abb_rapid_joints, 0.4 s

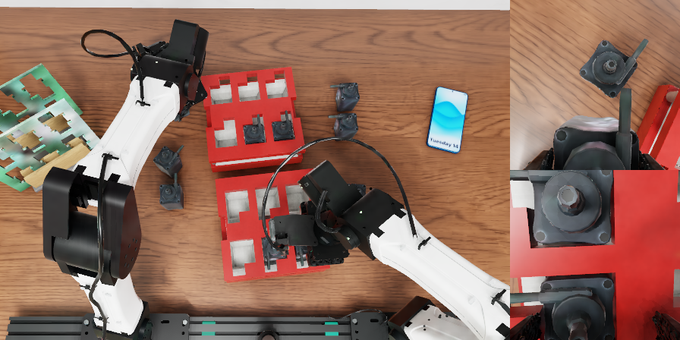R joints 38 76 44 -46 -12 -57, 171 -73 93, 4 27 -96, 99 10 7, 62. L joints -14 111 90 -48 -18 -41, 446 191 142, 40 23 -89, 50 -87 0, 41. Camera 31 31 903, 32 0 -95, -1 -100 0
T_ROB_R: MoveAbsJ [38.3,75.6,44.4,-46.1,-11.5,-56.6], vmax, fine, tool0;
T_ROB_R: g_MoveTo 61.8;
T_ROB_L: MoveAbsJ [-14.0,111.1,89.5,-48.0,-17.9,-41.5], vmax, fine, tool0;
T_ROB_L: g_MoveTo 41.3;

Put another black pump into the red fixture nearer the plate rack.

T_ROB_R: MoveAbsJ [38.2,75.4,46.0,-49.8,-12.5,-57.0], vmax, fine, tool0;
T_ROB_R: g_MoveTo 63.1;
T_ROB_L: MoveAbsJ [-19.6,114.1,102.4,-55.1,-17.5,-39.4], vmax, fine, tool0;
T_ROB_L: g_MoveTo 0.0;
